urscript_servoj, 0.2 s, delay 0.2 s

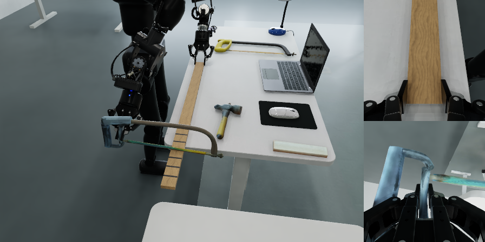R joints 59 -17 -96 87 82 -27 20, 72 -613 55, -13 -76 -63, 98 0 -19, 15. L joints -58 12 25 -70 -56 -4 14, 263 41 16, 1 -61 -79, -100 -2 1, 46. Camera 434 -1277 703, -16 76 -63, 98 19 -2
servoj([1.0286, -0.3050, -1.6669, 1.5184, 1.4344, -0.4750, 0.3422]) # right
rq_move(212) # right
servoj([-1.0200, 0.2143, 0.4372, -1.2229, -0.9840, -0.0651, 0.2459]) # left
rq_move(123) # left

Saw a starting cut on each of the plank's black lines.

servoj([1.1337, -0.2147, -1.7152, 1.2396, 1.3320, -0.4003, -0.0656]) # right
rq_move(255) # right
rq_move(255) # left
